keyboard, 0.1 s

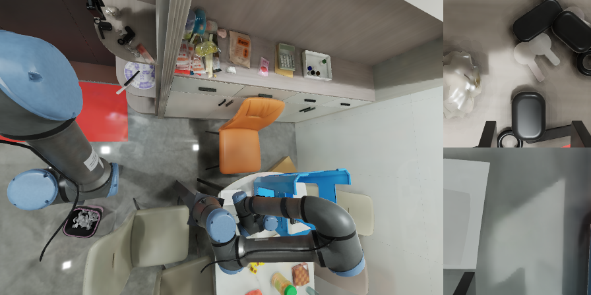R 608 1014 -290, 22 97 6, 97 -22 6, 76. L -201 754 577, 16 99 2, 13 0 -99, 50. Camera 878, 37 93 7, 93 -37 0

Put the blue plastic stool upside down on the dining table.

R> a7 r6 s1 j2 x1
